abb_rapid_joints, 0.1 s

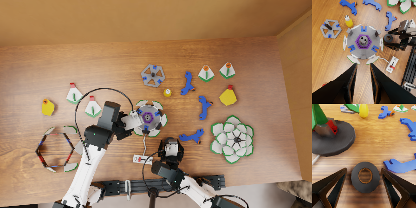R joints 62 78 15 0 42 51, 208 -107 23, 77 -2 -64, -2 -100 1, 76. L joints -21 91 80 -60 23 46, 307 67 186, 14 -46 -88, -94 -35 3, 28. Camera 271 -28 1115, 12 -2 -99, -4 -100 1
T_ROB_R: MoveAbsJ [62.0,77.9,15.1,0.4,42.4,51.1], vmax, fine, tool0;
T_ROB_R: g_MoveTo 75.5;
T_ROB_L: MoveAbsJ [-21.1,91.4,79.8,-60.3,23.3,45.9], vmax, fine, tool0;
T_ROB_L: g_MoveTo 28.3;

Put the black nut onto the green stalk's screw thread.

T_ROB_R: MoveAbsJ [61.7,77.7,14.5,1.1,41.8,50.4], vmax, fine, tool0;
T_ROB_R: g_MoveTo 75.6;
T_ROB_L: g_MoveTo 28.5;
